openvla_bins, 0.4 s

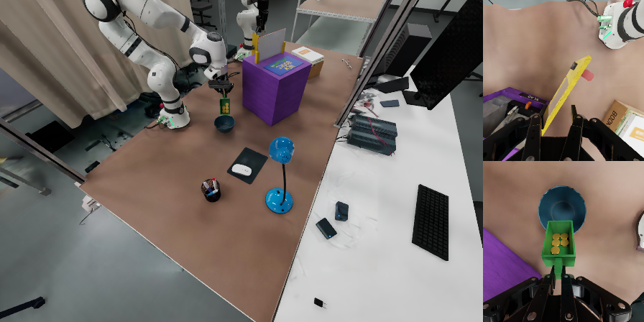R -107 -423 1122, 5 43 90, -100 -3 7, 13. L 143 -944 1256, 1 59 81, 51 -70 50, 45. Camera 861, -1 -59 -81

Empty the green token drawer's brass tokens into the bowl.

127 139 123 159 129 126 0 128 128 128 128 128 128 126
